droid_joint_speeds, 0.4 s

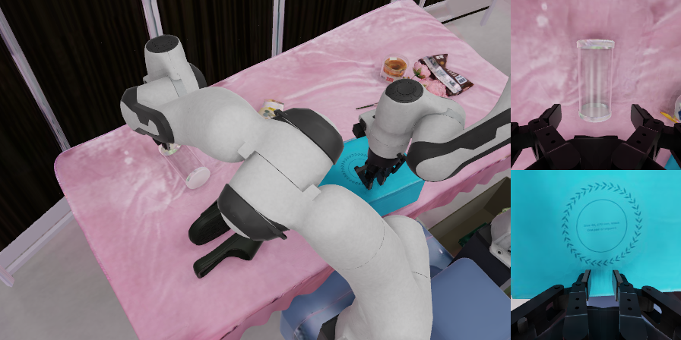R joints 24 -10 24 -155 8 145 4, 274 39 144, -2 -1 -100, -16 -99 1, 27. L joints 53 35 -44 -102 29 125 -56, 630 401 159, 0 0 -100, 13 -99 0, 85. Camera -154 637 1213, 48 -28 -84, -51 -86 0

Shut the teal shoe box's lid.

[0.00, -0.21, -0.08, 0.15, 0.03, -0.34, -0.08, 0.00, 0.00, 0.00, 0.00, 0.00, 0.00, 0.00, 0.00, 0.00]
